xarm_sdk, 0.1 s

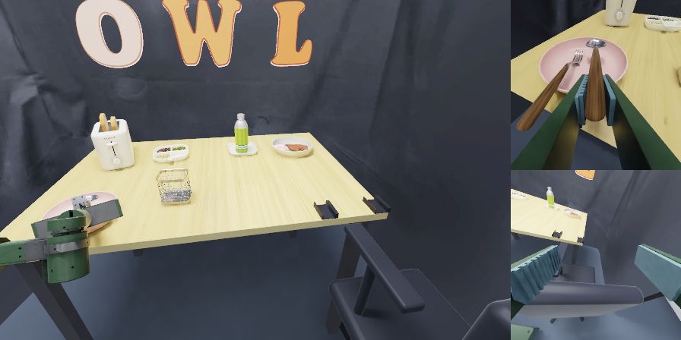R 341 -468 303, 94 1 -34, 13 -94 32, 86. L 623 459 71, 69 50 -53, 58 -81 0, 16. Base. Camera 130 1 486, 88 3 -48, 3 -100 0
right.set_servo_cartesian([341.1, -467.6, 302.9, 136.9, -62.4, 47.3])
right.set_gripper_position(850)
left.set_servo_cartesian([623.4, 459.1, 71.2, -179.6, -58.0, 35.2])
left.set_gripper_position(156)
base.move(0.0, 0.0, 0.0)

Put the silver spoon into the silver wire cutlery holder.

right.set_servo_cartesian([341.1, -467.6, 303.2, 136.9, -62.3, 47.3])
left.set_servo_cartesian([624.2, 456.6, 83.4, -179.4, -58.0, 34.8])
left.set_gripper_position(0)
base.move(-0.1, 0.1, 0.0)
